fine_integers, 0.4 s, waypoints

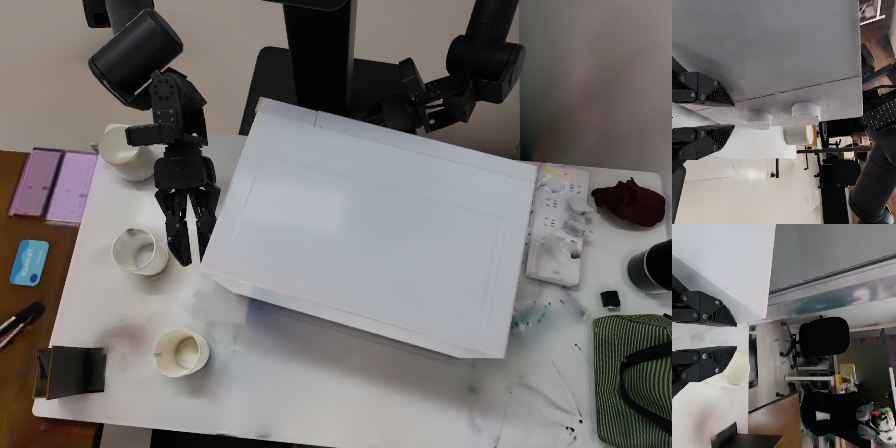R 460 -73 213, 89 27 -37, 24 -96 -12, 25. L 166 94 103, 37 -87 -32, -93 -34 -12, 23. Camera 561 173 915, -27 -5 -96, -20 98 0
45955,-7270,21324,-24113,-2046,-16095,2495,16575,9393,10297,17188,-13145,13512,2349

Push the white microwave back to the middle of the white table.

45921,-5275,22419,-23564,-2179,-15915,2773,18869,9786,12157,17317,-12874,14374,2815
